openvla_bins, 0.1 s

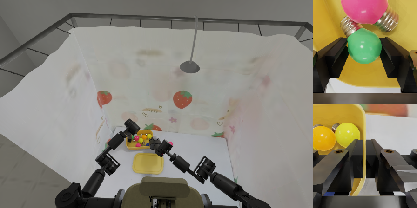R -27 304 1313, -14 -5 99, 99 0 14, 3. L -224 296 1348, -8 49 87, -18 85 -50, 42. Camera 1225, 0 -67 -74

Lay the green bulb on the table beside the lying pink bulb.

128 128 128 128 128 128 0 128 123 123 128 128 128 119
